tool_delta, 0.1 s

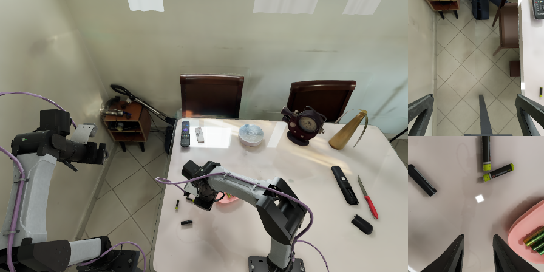R 13 803 316, -1 100 1, 44 0 90, 30. L -389 580 402, 1 88 48, 100 2 -5, 90. Camera 885, 0 76 64, 100 0 0

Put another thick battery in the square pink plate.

R519468499500500476499 L500500500
